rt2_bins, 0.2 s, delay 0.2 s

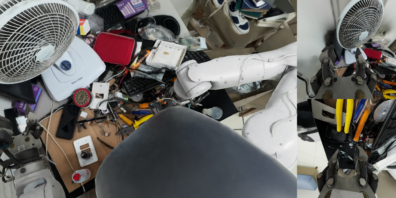R 256 -199 125, 2 21 -98, 98 -18 -2, 45. L 474 210 413, 96 -26 -4, -26 -97 0, 60. Camera 166 -6 1009, 18 -15 -97, -63 -78 0

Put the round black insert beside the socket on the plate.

0 124 113 125 123 130 129 172 128 128 128 128 128 128 124
